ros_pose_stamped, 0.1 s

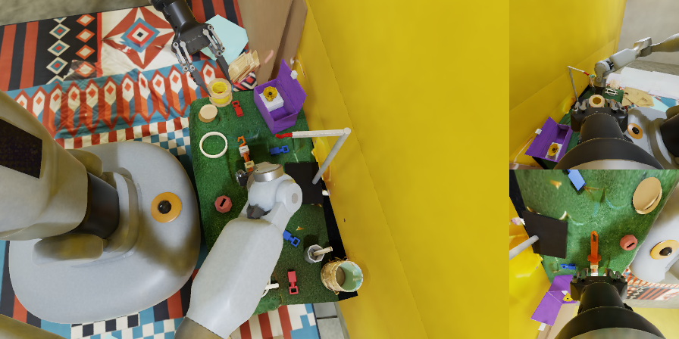R 466 39 66, -6 54 -84, -99 -11 0, 51. L 420 133 341, 33 -75 -58, -92 -40 0, 50. Camera 422 -247 848, 7 34 -94, 98 -19 0
right_pose: {position: {x: 0.4659, y: 0.0392, z: 0.0661}, orientation: {x: -0.716, y: 0.639, z: 0.210, w: 0.187}}
right_gripper: {position: 0.0510}
left_pose: {position: {x: 0.4198, y: 0.1335, z: 0.3411}, orientation: {x: 0.743, y: -0.485, z: 0.385, w: 0.252}}
left_gripper: {position: 0.0497}

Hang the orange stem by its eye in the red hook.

right_pose: {position: {x: 0.4693, y: 0.0387, z: 0.0634}, orientation: {x: -0.723, y: 0.637, z: 0.200, w: 0.179}}
right_gripper: {position: 0.0501}
left_pose: {position: {x: 0.4197, y: 0.1335, z: 0.3409}, orientation: {x: 0.743, y: -0.486, z: 0.385, w: 0.252}}
left_gripper: {position: 0.0390}
